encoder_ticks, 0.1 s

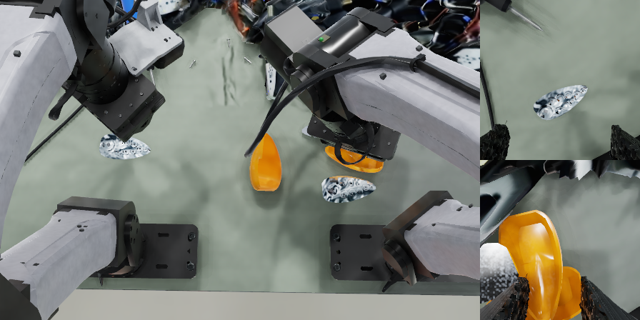R joints 38 77 39 -62 17 61, 146 -134 49, 4 -34 -94, -38 -87 31, 35. L joints -4 68 47 -69 0 36, 170 173 100, 0 1 -100, -66 -75 0, 66. Camera -36 2 704, 22 4 -97, 1 -100 -4
2485,2930,2490,1344,2244,2740,35,1998,2820,2584,1262,2043,2456,66

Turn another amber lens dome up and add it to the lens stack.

2480,2945,2474,1362,2257,2736,30,1998,2820,2584,1262,2043,2456,66
